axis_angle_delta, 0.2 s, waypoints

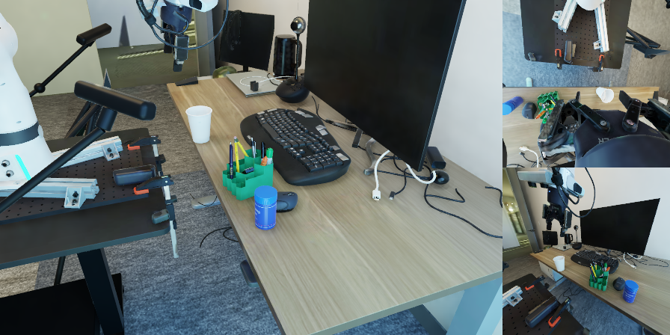R 415 0 329, -16 26 -95, -12 95 28, 89. Camera 335 -1006 599, 24 82 -52, 96 -28 0

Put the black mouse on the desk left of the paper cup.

position: 1.3 -1.5 -1.1; rotation: -0.62 0.38 -0.69 1.5
